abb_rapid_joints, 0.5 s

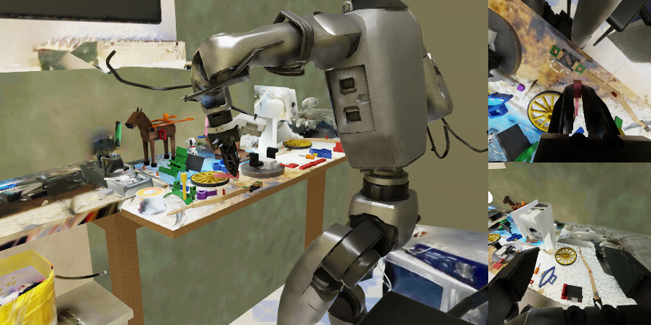R joints 13 -15 -72 -40 25 47 79, 165 -276 203, 90 36 -25, 37 -93 -3, 82. L joints -50 83 -62 -13 6 -21 -66, 179 177 47, -18 -16 -97, -60 80 -2, 10. Camera -363 749 302, 64 -71 -29, -74 -67 0
T_ROB_R: MoveAbsJ [12.9,-14.7,-72.0,-39.7,24.6,46.6,79.0], vmax, fine, tool0;
T_ROB_R: g_MoveTo 81.8;
T_ROB_L: MoveAbsJ [-50.3,82.9,-62.1,-13.5,5.9,-20.8,-66.2], vmax, fine, tool0;
T_ROB_L: g_MoveTo 9.7;

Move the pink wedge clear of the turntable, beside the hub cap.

T_ROB_L: MoveAbsJ [-49.7,82.1,-62.8,-9.4,7.5,-24.3,-65.1], vmax, fine, tool0;
T_ROB_L: g_MoveTo 0.0;
